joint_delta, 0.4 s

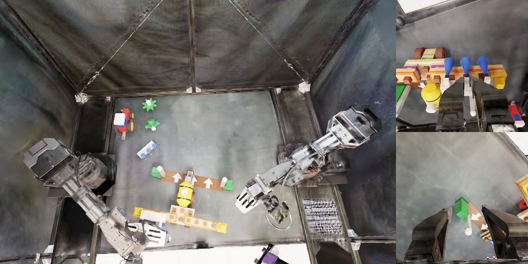R joints 28 -4 16 -1 78 -99, -152 -175 176, 0 0 -100, -62 79 0, 47. L joints -46 10 4 12 85 52, -227 179 151, 25 -4 -97, 20 98 1, 8. Camera -276 10 1033, 42 -2 -91, -5 -100 0

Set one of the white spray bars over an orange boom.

R500500500500500500501 L501494518505480495492
